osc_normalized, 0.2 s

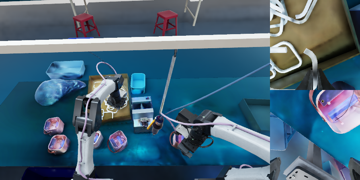R 151 -179 140, 0 -1 -100, 65 -76 0, 89. L 420 201 103, 4 -1 -100, -36 -93 0, 5. Camera -124 65 854, 68 3 -73, 0 -100 -3

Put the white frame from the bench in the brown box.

[0.000, 0.000, 0.000, 0.000, 0.000, 0.000, -1.00, 0.108, 0.003, -0.114, 0.001, -0.002, 0.293, 0.98]
